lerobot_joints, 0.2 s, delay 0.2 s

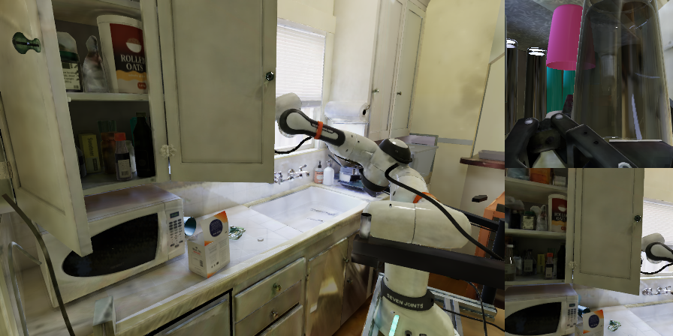R joints 98 -78 -67 -104 -58 136 -16, 707 -46 505, 71 56 -42, -62 79 1, 80. Camera 1 806 632, 53 -81 -24, -84 -55 0
{"j1.pos": 97.7, "j2.pos": -78.0, "j3.pos": -67.1, "j4.pos": -104.0, "j5.pos": -57.8, "j6.pos": 136.1, "j7.pos": -15.5, "grip.pos": 91}

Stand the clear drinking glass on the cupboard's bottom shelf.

{"j1.pos": 98.9, "j2.pos": -78.2, "j3.pos": -66.6, "j4.pos": -103.0, "j5.pos": -59.6, "j6.pos": 135.7, "j7.pos": -13.0, "grip.pos": 45}
